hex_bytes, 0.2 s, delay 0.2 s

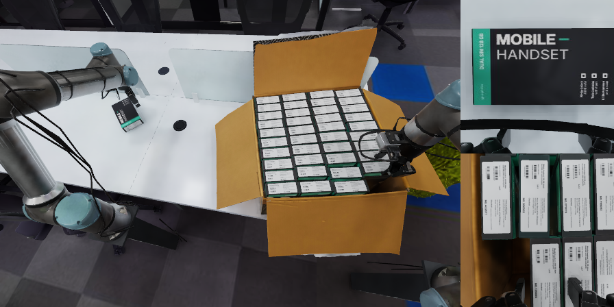R 426 649 296, -1 100 0, -2 0 100, 55. L -594 809 804, 0 100 0, -55 0 84, 82. Camera 879, -8 87 49, 100 10 0

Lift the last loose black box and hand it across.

96D8437067AE88467D5CA800800800800800800118
